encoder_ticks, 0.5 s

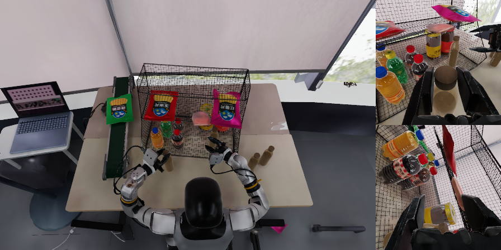R joints -28 -40 9 -20 -15 1 38, 353 -57 206, 72 69 -13, 37 -22 90, 46. L joints -31 46 41 -39 -76 86 -15, 287 134 252, 73 -65 -19, -66 -75 1, 26. Camera -156 47 1129, 55 -1 -83, -4 -100 -1
1727,1596,2146,1817,1872,2059,2475,46,1693,2577,2519,1600,1182,3031,1882,26

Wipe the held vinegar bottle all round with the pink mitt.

1619,1591,2255,1807,1599,2194,2448,41,1744,2631,2492,1613,1127,2940,1922,0
